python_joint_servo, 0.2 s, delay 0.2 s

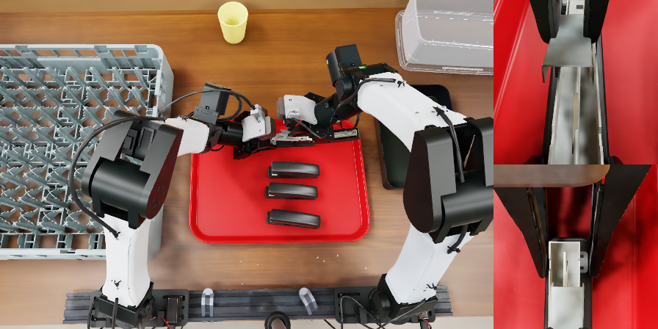R joints 10 119 81 -47 -33 -79, 374 -83 64, -3 57 -82, 100 2 -2, 11. L joints -19 129 66 5 54 54, 371 -34 16, 2 -87 -49, -100 -2 0, 29. Camera 64 30 785, 31 0 -95, -2 -100 0
right.servo_j([0.173, 2.072, 1.417, -0.815, -0.578, -1.386])
right.gripper.move(0.011)
left.servo_j([-0.328, 2.256, 1.160, 0.092, 0.941, 0.950])
left.gripper.move(0.029)

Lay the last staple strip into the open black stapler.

right.servo_j([0.173, 2.076, 1.383, -0.778, -0.580, -1.390])
right.gripper.move(0.005)
left.servo_j([-0.333, 2.256, 1.147, 0.105, 0.950, 0.943])
left.gripper.move(0.000)
